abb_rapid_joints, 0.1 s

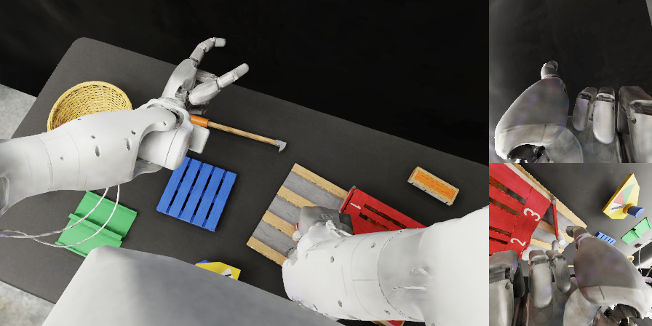R joints 125 7 -74 110 -16 -37 -25, 359 -64 81, -17 4 -98, -96 23 17, 30, tips -44 -78 195, -43 -117 194, -21 -78 98, -2 -81 93, 17 -87 81. L joints 72 -37 -8 68 0 -38 23, 623 162 183, 66 -75 -9, 64 62 -45, 95, tips -59 48 198, -62 159 193, -19 78 100, 0 81 94, 19 84 83. Camera 197 -11 842, 34 12 -93, 34 -94 0
T_ROB_R: MoveAbsJ [125.2,6.9,-73.6,109.8,-16.3,-37.0,-25.4], vmax, fine, tool0;
T_ROB_R: g_MoveTo 30.5;
T_ROB_R: Set_thumb [-44.2,-77.6,194.5];
T_ROB_R: Set_index [-42.8,-117.4,194.1];
T_ROB_R: Set_middle [-21.1,-78.4,97.9];
T_ROB_R: Set_ring [-2.4,-81.2,92.5];
T_ROB_R: Set_little [17.0,-86.9,81.3];
T_ROB_L: MoveAbsJ [71.8,-36.6,-7.8,68.3,-0.3,-37.7,23.3], vmax, fine, tool0;
T_ROB_L: g_MoveTo 95.0;
T_ROB_L: Set_thumb [-58.9,48.0,197.5];
T_ROB_L: Set_index [-62.3,159.3,193.3];
T_ROB_L: Set_middle [-18.8,78.3,100.3];
T_ROB_L: Set_ring [-0.3,81.5,93.9];
T_ROB_L: Set_little [19.3,84.1,82.7];

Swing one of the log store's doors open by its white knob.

T_ROB_R: MoveAbsJ [124.9,6.7,-73.4,109.8,-21.3,-35.9,-24.8], vmax, fine, tool0;
T_ROB_R: g_MoveTo 30.6;
